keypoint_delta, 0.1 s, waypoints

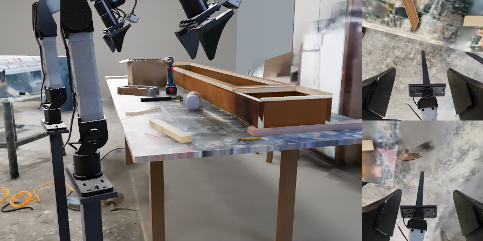R 53 29 866, 44 87 21, 43 0 -90, 87. L -275 28 1495, 43 88 20, 45 -2 -89, 86. Camera 331, 0 23 97, 100 1 0

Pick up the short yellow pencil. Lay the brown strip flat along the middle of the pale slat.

R514543552561464505542462511 L564584550494501540475501495
